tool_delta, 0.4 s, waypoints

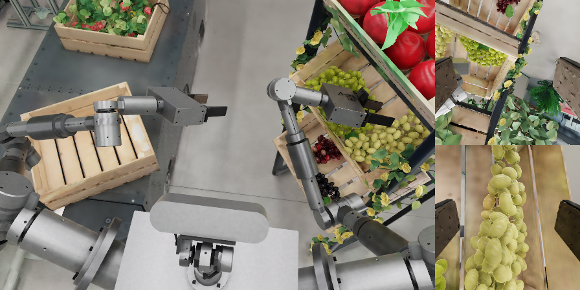R 443 793 554, 98 18 -12, -3 -44 -90, 78. L -14 779 572, 77 51 38, -60 36 72, 78. Camera 1313, 0 87 50, 100 0 0

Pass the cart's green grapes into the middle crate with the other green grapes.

done
